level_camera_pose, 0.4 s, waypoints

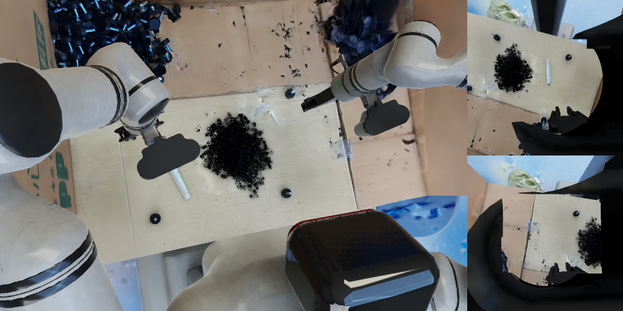R 372 749 203, 0 100 -1, -93 0 -37, 25. L -12 749 124, 1 100 0, -90 1 -44, 25. Camera 857, 24 97 10, 97 -24 0
R593687301500600499407500463025 L497687281501600500410501456025

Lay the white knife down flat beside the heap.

done
